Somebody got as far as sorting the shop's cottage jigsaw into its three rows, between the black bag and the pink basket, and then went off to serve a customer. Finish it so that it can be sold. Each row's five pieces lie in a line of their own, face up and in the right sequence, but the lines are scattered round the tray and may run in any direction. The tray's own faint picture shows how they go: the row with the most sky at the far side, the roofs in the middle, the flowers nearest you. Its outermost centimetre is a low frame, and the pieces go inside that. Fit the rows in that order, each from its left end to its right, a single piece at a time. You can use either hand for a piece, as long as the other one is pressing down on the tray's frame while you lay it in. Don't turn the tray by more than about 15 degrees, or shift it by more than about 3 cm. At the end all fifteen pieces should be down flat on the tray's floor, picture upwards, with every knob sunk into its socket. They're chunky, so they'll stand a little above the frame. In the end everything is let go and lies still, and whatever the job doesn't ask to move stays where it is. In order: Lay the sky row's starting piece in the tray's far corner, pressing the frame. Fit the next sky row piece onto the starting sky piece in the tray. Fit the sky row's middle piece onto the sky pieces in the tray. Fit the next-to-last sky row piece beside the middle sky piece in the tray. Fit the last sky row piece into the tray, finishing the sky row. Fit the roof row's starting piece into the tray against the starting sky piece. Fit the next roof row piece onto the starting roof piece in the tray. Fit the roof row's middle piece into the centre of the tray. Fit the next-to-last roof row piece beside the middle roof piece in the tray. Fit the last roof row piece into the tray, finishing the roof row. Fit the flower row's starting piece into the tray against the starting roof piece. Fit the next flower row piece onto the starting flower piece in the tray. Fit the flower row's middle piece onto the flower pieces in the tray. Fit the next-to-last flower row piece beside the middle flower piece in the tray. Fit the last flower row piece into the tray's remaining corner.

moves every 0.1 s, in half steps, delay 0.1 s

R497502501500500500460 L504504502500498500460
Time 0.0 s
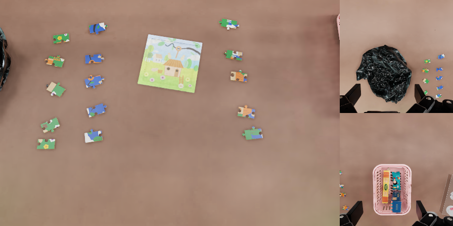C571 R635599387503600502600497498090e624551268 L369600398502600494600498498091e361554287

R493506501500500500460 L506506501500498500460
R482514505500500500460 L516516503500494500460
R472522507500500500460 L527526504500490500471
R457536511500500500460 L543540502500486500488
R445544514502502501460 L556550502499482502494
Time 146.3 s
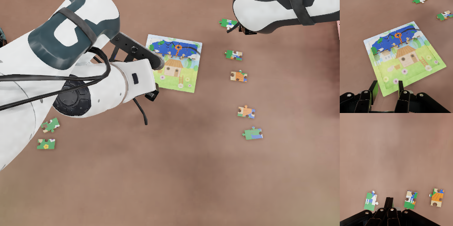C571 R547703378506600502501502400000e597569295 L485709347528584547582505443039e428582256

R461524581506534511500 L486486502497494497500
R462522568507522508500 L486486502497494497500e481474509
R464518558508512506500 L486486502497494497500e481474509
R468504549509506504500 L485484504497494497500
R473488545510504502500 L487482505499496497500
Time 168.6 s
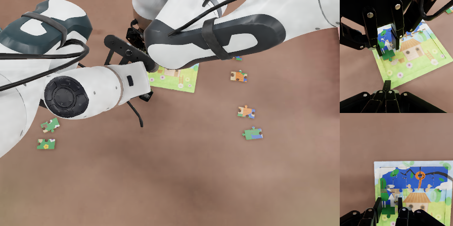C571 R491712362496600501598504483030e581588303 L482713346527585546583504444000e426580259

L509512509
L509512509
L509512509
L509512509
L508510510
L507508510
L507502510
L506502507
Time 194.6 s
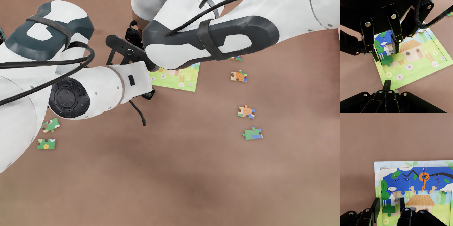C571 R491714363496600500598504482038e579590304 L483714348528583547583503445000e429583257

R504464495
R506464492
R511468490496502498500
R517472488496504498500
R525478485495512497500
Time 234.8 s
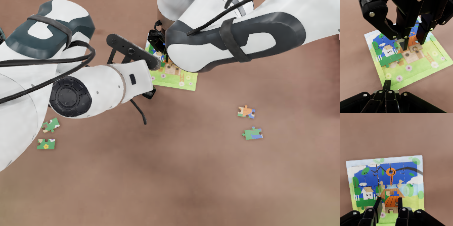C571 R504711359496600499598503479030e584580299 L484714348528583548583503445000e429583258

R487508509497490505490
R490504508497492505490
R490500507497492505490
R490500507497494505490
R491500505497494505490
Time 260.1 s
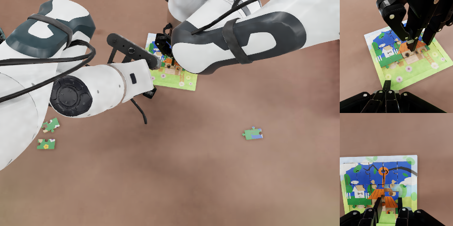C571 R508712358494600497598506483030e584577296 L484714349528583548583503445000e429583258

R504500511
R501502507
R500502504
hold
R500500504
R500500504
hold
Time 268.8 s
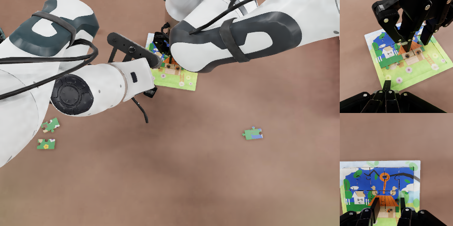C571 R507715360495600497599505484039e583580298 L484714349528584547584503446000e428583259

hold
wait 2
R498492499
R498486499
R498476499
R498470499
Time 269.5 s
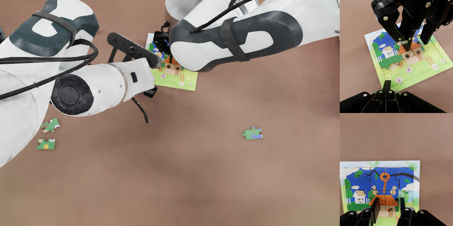C571 R507714360495600497599504484038e584579298 L484714349528584547584503446000e428583259

R499468497
R497470497
R502472492499504502500
R503476488499506502500
R514482475499516502500
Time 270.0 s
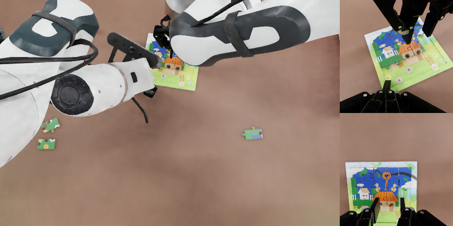C571 R508708361496600498599504484038e585576296 L484714349528584547584503446000e428583259

R523486464497524501500
R539490448499536502500
R549492437498546504500
R562496423500558504500
R573496413502566505500
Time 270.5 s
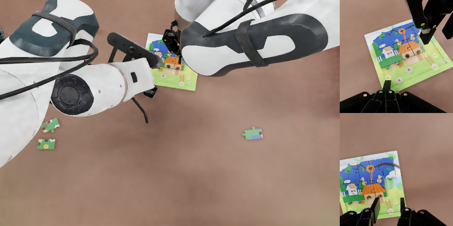C571 R514706354497600498594502466038e588570291 L484714349528584547584503446000e428583259

R583496402503574503500
R591496394503578503500
R592496391503580503500
R594496391505582504500
R590498396505580504500
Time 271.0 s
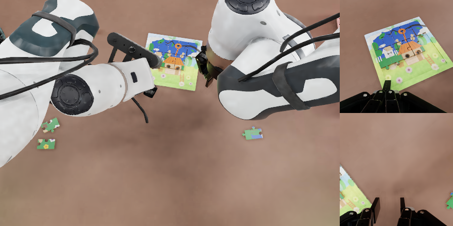C571 R531708335499600500568501427038e594561279 L484714349528584547584503446000e428583259

R585500402505578504500
R574504415505570504500
R565506426505562504500
R550508444505550504500
R539512458505542504500
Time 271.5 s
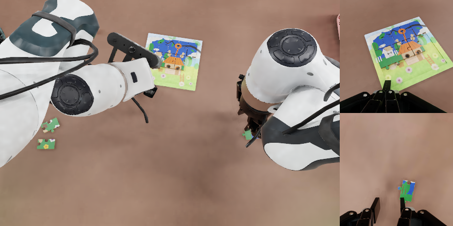C571 R548710317501600501528501404038e600554268 L484714349528584547584503446000e428583259

R522510477506528505500
R511510490506520505500
R500504500505510504500
R492498507505506504500
R488496512504504506500
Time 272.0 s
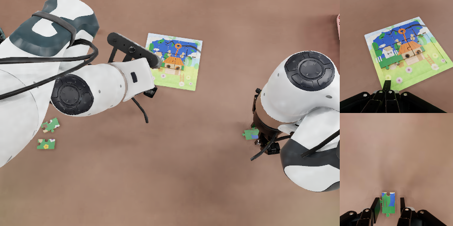C571 R554713310502600502513502401038e601553266 L484714349528584547584503446000e428583259

R485494513504502506500
R485494513504502506500
R488496512505502504500
R488496512505502504500
R488496512505502504500
R486496511505502504500
R486496511504502506500
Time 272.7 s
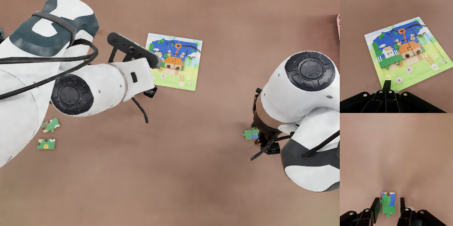C571 R554713310502600502512502401038e601553266 L484714349528584547584503446000e428583259

R490496508
R492498507
R492498507
R492498507
R492498507
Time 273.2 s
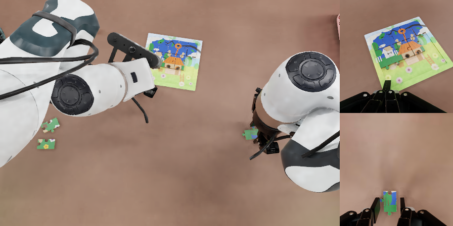C571 R553713311501600503512503401038e601553266 L484714349528584547584503446000e428583259

R492498507
R492498507
R495498506
R497498503
hold
hold
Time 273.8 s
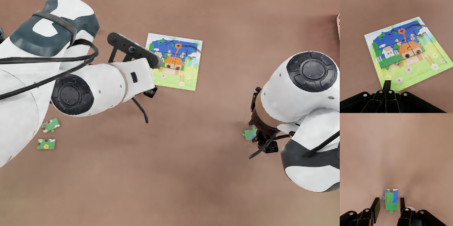C571 R552713312499600504512504401038e601553266 L484714349528584547584503446000e428583259

R499506502
R499512502
R500514500
R502518501
R501520503
R499522502
R499520502
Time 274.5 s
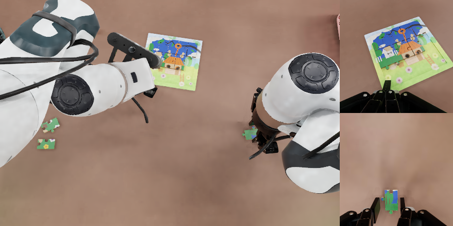C571 R552713311499600504511504401038e601553267 L484714349528584547584503446000e428583259

R499518502
R498516504
R498514504
R497512503
R497512503
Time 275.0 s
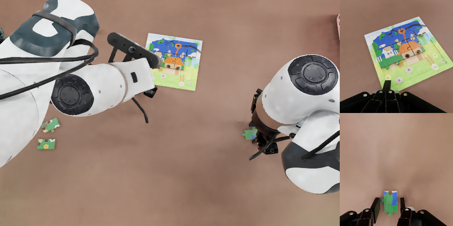C571 R553714311499600504511504401038e600554268 L484714349528584547584503446000e428583259

R497512503
R497512503
R497512503
R497512503
R496508505
R495504506
R495500506
R495500506
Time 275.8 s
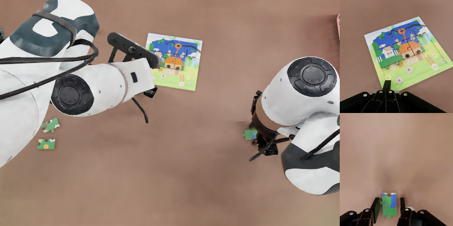C571 R553716311499600504511504401038e599554269 L484714349528584547584503446000e428583259

R495500506
R495500506
R495500506
R495500506
R495500506
R496500505
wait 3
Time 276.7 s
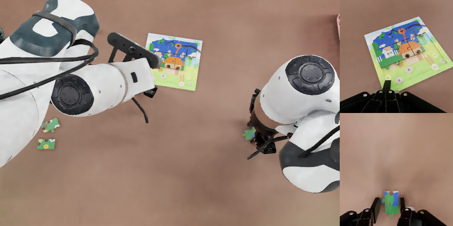C571 R552716312499600504511504401038e599555269 L484714349528584547584503446000e428583259

hold
hold
R503500499499500497484
R503500499499500497484
R501498498501500498485
R501498498500498500492
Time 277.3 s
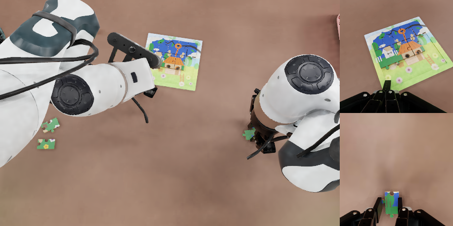C571 R552716312499600504511504401030e598555269 L484714349528584547584503446000e428583259

R501498498500498500492
R499498497500498500492
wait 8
R501496498
R501492498
R501486498
R502480501
R498468504500498500490
R497456507500496500490
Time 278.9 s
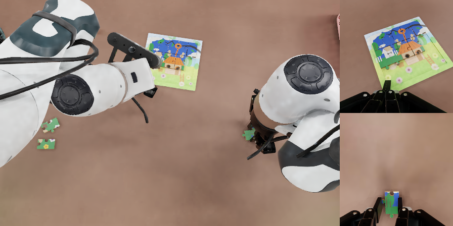C571 R552716312499600503512504401030e599555269 L484714349528584547584503446000e428583259

R487452518500488500490
R480454528500480500490
R468462545501468503490
R461472557499460502490
R449480573499448502490
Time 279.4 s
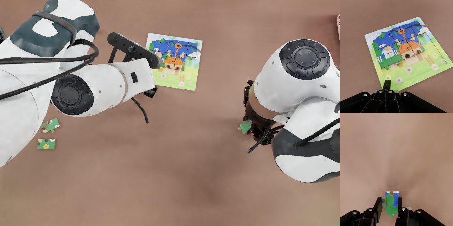C571 R548709316499600504525504403030e601553266 L484714349528584547584503446000e428583259

R441490585499440502490
R430500600497434501490
R423510605497428501490
R419516610496426500490
R413520612495424502490
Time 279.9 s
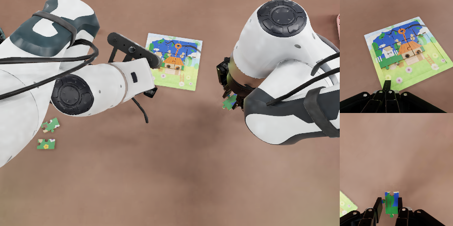C571 R536704331496600503564505423030e598556272 L484714349528584547584503446000e428583259

R415524608495428502490
R418526606497430503490
R427528596497438503490
R435530589497442501490
R448534575498454499490
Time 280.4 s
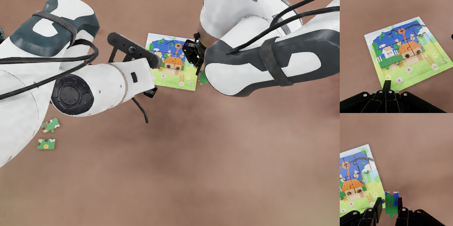C571 R521706348494600499592505461030e591565286 L484714349528584547584503446000e428583259

R458536567500462500490
R472536551500474500490
R484534539501482498490
R496524529501488498490
R502516521501494498490
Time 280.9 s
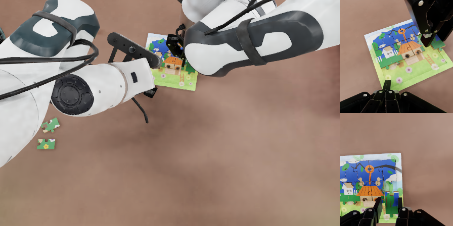C571 R514711356493600497598506481030e587573294 L484714349528584547584503446000e428583259

R505508518
R507506514
R509506515
R509506515
R509506515
R509506515
R509506513
R509506513
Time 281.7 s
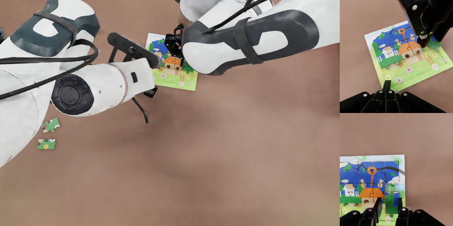C571 R513712357493600496598506483030e587574295 L484714349528584547584503446000e428583259

R508506512
R504508511
R503508508
R501506507
R502506505
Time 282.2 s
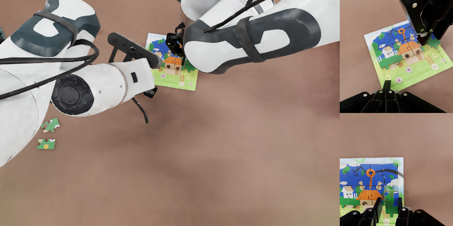C571 R514712358494600497598506483030e587574295 L484714349528584547584503446000e428583259

R502504505
R502504505
R502504505
R502504505
R503504503
hold
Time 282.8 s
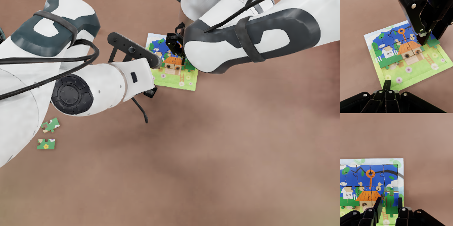C571 R514712358494600497598506484030e587575296 L484714349528584547584503445000e429584259

hold
hold
hold
hold
hold
hold
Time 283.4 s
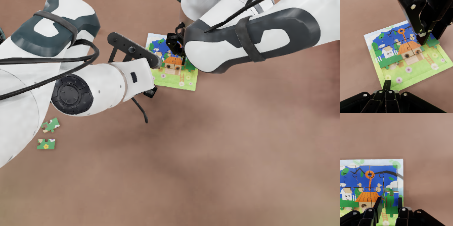C571 R514713358494600497598505483030e587575296 L484714349528584547584503445000e429584259

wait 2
R499502502
R499504502498498499490
R498506504
R497508503
R497508503
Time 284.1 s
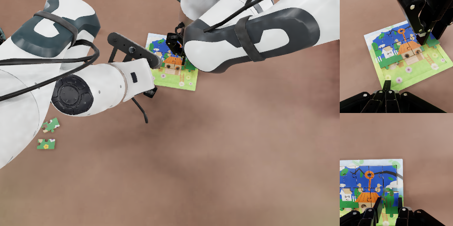C571 R514713358494600496598505483030e587575296 L484714349528584547584503445000e429584259

R497508503497496501490
R499506502
R499504502
hold
hold
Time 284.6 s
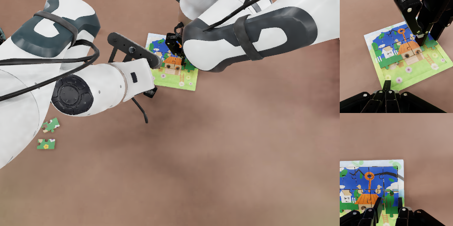C571 R514714359494600496598505482030e587576297 L484714349528584547584503445000e429584259

hold
hold
hold
hold
hold
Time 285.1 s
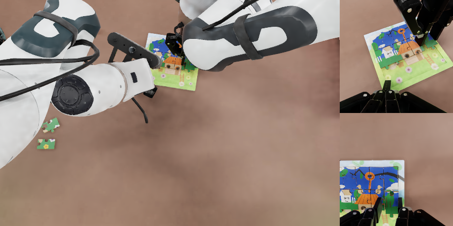C571 R514714359494600495599505484030e587576297 L484714349528584547584503445000e429584259

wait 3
R498500499
R498502499
hold
R498504499
R497504501
R497504501
R496502500
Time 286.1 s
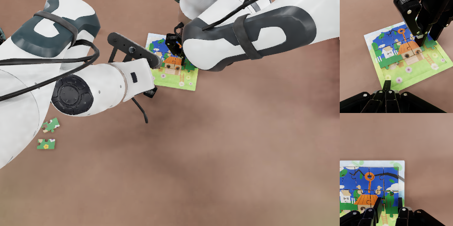C571 R514714359494600495599505485030e587577298 L484714349528584547584503445000e429584259

R496504500
R496504500
R496504498
R496504498
R496504498
R496504498
R496504498
R496504498
R498504499
R498504499
R498504499
R498504499
R498504499
R498504499
R498504499
R498504499
R498504499
R498504499
R498502499
R497502501
hold
hold
hold
hold
R501502498
R502502496
R502502496
R502502496
R502502496
R502502496
R502502496
R502502496
R502502496
R502502496
R502502496
R502502496
R502502496
R502502496
R502502496
R502502496
R502502496
R498502499
R497500503
hold
hold
R497502503
R497502503
R500502500
R502502496
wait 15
R500498500
R499494502
R499490502
R499486502
R500482500
R500478500
R500476500
R500476500
R500476500
R503478499503500497490
R503478497
R505480498505500494490
R507480499505500494490
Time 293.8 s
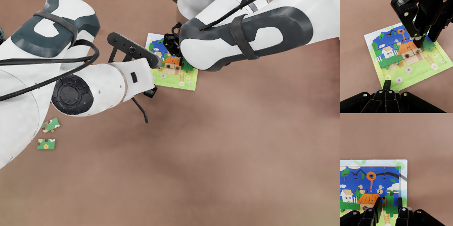C571 R513714359494600495599505485030e586577298 L484714349528584547584503446000e429584259

R507482499506500492490
R509482500505502494490
R508480502505502494490
R508480502505502494490
R508480502505502494490
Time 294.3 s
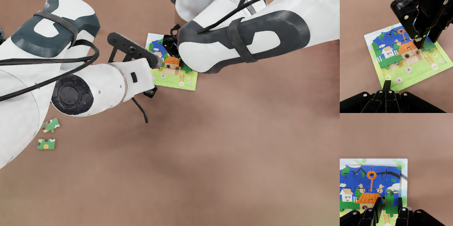C571 R513715358496600496599504485030e585577297 L484714349528584547584503446000e429584259

R510480502504502495490
R510480502504502495490
R510480502504502495490
R510480502504502495490
R510480502504502495490
R510480502504502495490
R510480502504502495490
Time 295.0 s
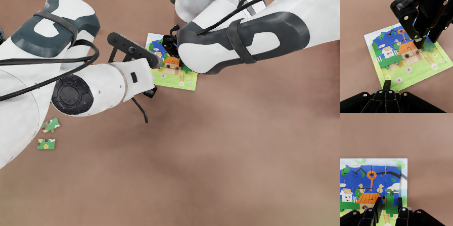C571 R512714358496600497599503485030e585577296 L484714349528584547584503446000e429584259

R510482502
R510486502
R510490502
R510494502
R510496502
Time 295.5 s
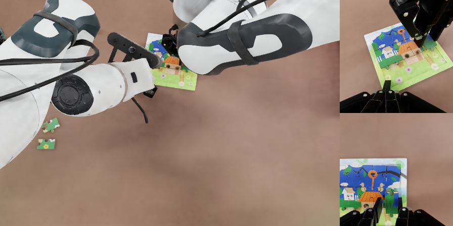C571 R513713358498600498599502485030e585576296 L484714349528584547584503446000e429584259

R507496503
R507498503
R505498504
R505500504
R505500504
R505500504
R505498504
R505498504
R505498504
R503500503
R503500503
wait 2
R501502503
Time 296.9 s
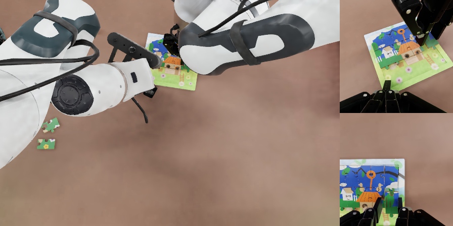C571 R514712358498600498599501484030e585576295 L484714349528584547584503446000e429584259

R499506502
R499508502
R497510501
R497510503
R495512502
R494512504
R494512504
R494512504
R494512504
R494512504
R494512504
R493510506
R490506507
R490502508
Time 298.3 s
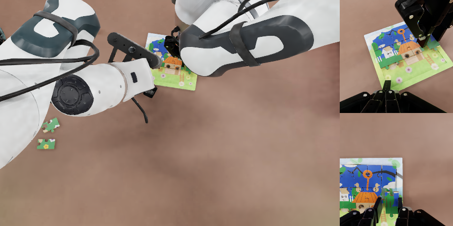C571 R514714358499600497599501484030e585576296 L484714349528584547584503446000e429584259

R490500508
R489498510
R489498510
R489498510
R489498510
R489498510
R490500508
R493502506
R495502502
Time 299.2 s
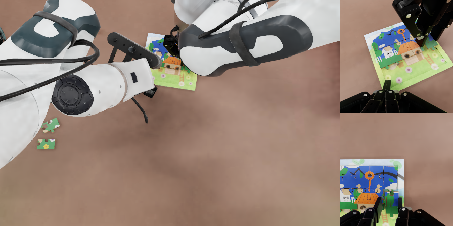C571 R514714359498600498599501484030e585576296 L484714349528584547584503446000e429584259

R497502501
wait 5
R497502501
R497504501
R497504501
R497504501
hold
R497502501
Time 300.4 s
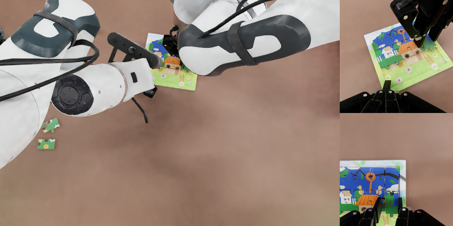C571 R513714359498600498599502484030e584577296 L484714349528584547584503446000e429584259

hold
R498502499
R496502498
R496502498
R496502498
R497502497
R497502497
R497502497
R497502497
R497502497
R497502497
R497502497
R497502497
R499502497
R499502497
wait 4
R499502497500502500490
R499500497
R499500497
R498500495
R498500495
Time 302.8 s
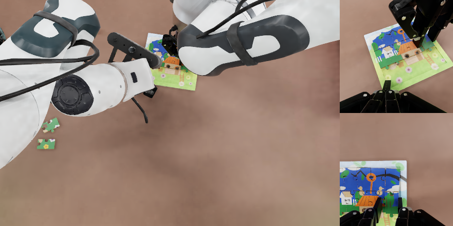C571 R513715359498600498599502484030e584577297 L484714349528584547584503446000e429584259

R498500495
R498500495
R498502495
R498502495
R500502496
R500502496
R500502496
R500502496
R500502496
R500502496
R500500496
R500500496
R500500496
R500500496
R500500496
R499500497
R499500497500502500490
hold
R497500497
R498500495
R498500495
R498500495
R498502495
R498502495
R498502495
R498502495
R498502495
R498502495
R498502495
R498502495
R498502495
R498502495
R498502495
R498502495
R498502495
R498502495
R498502495
R500498500
R503494503
R503488503
R503484503
R502480501
R502476501
R502476501
R500474500
R501476498
R501476498
R503478497
R504478495
R504478495
R505480494
R505480494
R505480494
R505480494
R505480494
R505480494
R505482494
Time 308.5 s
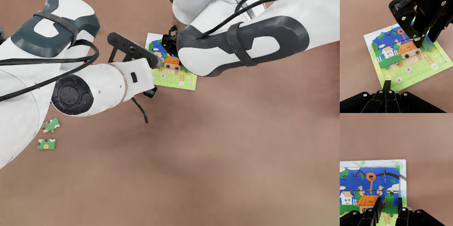C571 R513714359498600499598502483030e584577296 L484714349528584547584503446000e429584259

R506486496
R508494497
R513500500
R513504500
R513506501
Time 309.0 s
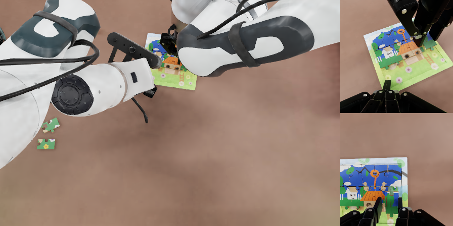C571 R512711358497600500599503483030e585575295 L484714349528584547584503446000e429584259

R513506501
R513506501
R513506501
R512506503
R512504503
R512504503
R512504503
R509506504
R509510504
R508512506
R508514506
R508514506
R506516507
R505516509
R505516509
R505516509
R505516509
R505516509
R505516509
R503514508
R500510509
R496506509
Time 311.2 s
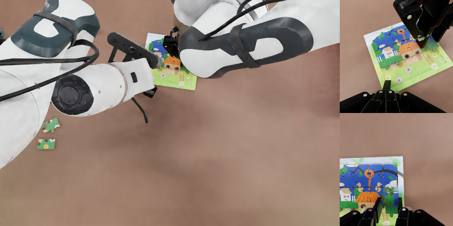C571 R514714358499600498598501482030e585576295 L484714349528584547584503446000e429584259

R493500510
R491498509
R491498509
R491498509
R491498509
R491498509
R491498509
R493500506
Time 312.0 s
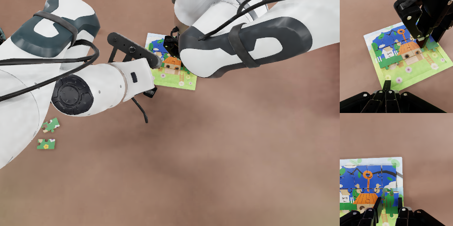C571 R514714358499600498598501482030e585576296 L484714349528584547584503446000e429584259

R496502505
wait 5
R498502499
hold
R498504499
hold
R497502501
R497502503
R497502503
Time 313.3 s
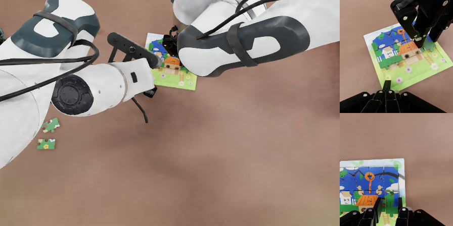C571 R513714359498600498598501482030e584577296 L484714349528584547584503446000e429584259

R497502503
R497502501
hold
hold
hold
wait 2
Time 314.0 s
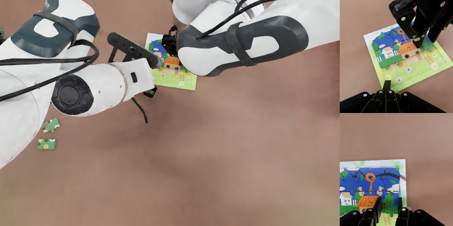C571 R513715359498600498598502482030e584578296 L484714349528584547584503446000e429584259

hold
R500500500500502500490
hold
hold
hold
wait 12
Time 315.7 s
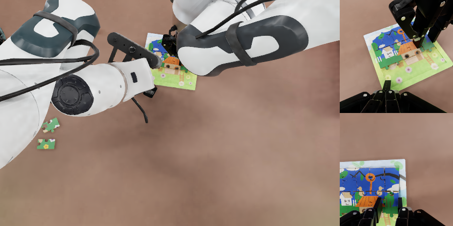C571 R513715359498600498598502482030e584578296 L484714349528584547584503446000e429584259

R502500501
R502502501
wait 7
R499500502
R499498502500498500490
hold
R501498503
hold
hold
hold
hold
hold
R499500502500496500490
hold
R499500502500494500490
R499500502500492500490
R501500503500494500490
hold
hold
hold
